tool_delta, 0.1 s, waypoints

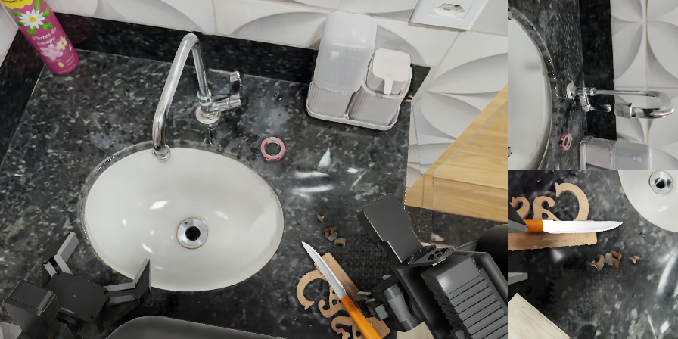R 181 694 79, -15 98 14, 86 6 51, 41. L -196 652 145, 32 29 90, 94 0 -33, 107. Camera 753, 0 93 36, 100 0 0

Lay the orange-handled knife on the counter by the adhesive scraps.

R494491501498492497499
